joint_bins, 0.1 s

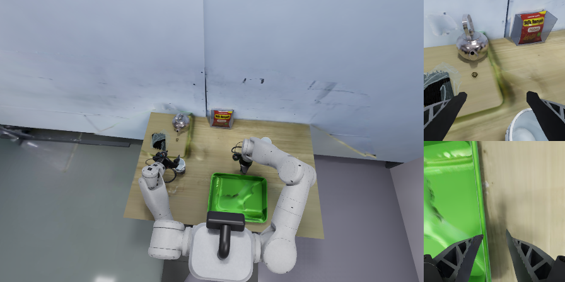R joints -160 75 120 -81 74 27 44, 423 -120 95, -14 5 -99, 98 -10 -15, 36. L joints 93 -86 -119 -117 31 51 -66, 454 305 166, 76 -21 -61, -25 -97 3, 82. Camera 12 48 1319, 43 2 -90, 9 -100 2

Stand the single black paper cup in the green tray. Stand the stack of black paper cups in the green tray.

129 118 128 123 133 129 116 132 126 124 126 128 137 125 121 255
